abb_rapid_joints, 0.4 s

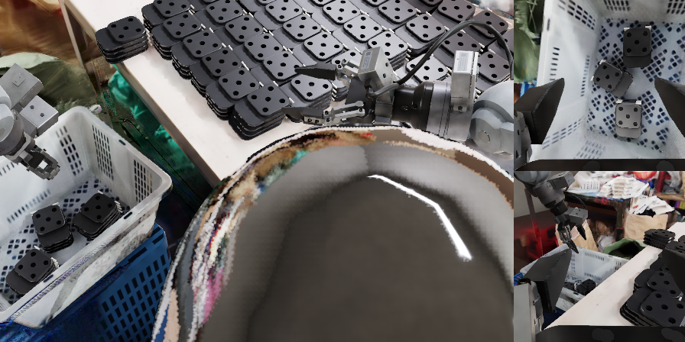R joints -148 -46 89 81 91 25 -41, 571 14 167, 21 97 -11, 98 -21 0, 78. L joints 119 41 -49 -88 -94 26 2, 569 439 -32, 40 6 -92, -48 -83 -26, 77. Camera -43 29 827, 58 3 -81, 6 -100 0
T_ROB_R: MoveAbsJ [-148.3,-45.7,88.9,81.3,91.3,25.1,-40.6], vmax, fine, tool0;
T_ROB_R: g_MoveTo 77.7;
T_ROB_L: MoveAbsJ [119.4,41.2,-49.4,-87.6,-93.9,26.3,2.1], vmax, fine, tool0;
T_ROB_L: g_MoveTo 77.4;

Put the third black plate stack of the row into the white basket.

T_ROB_R: g_MoveTo 78.1;
T_ROB_L: MoveAbsJ [119.1,41.0,-49.1,-87.8,-93.8,26.4,2.3], vmax, fine, tool0;
T_ROB_L: g_MoveTo 77.9;
